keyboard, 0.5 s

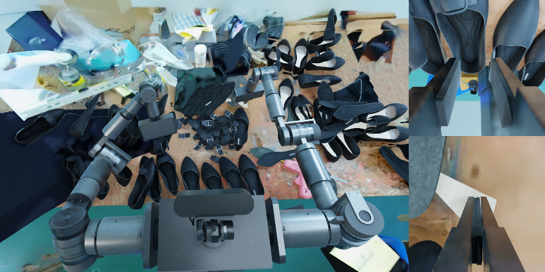R 208 1219 693, -2 99 10, 97 -1 25, 0. L -201 1085 377, 15 81 -56, 96 0 27, 22. Camera 1243, -2 93 37, 100 2 0

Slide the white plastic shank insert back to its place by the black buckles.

R> f11 w1
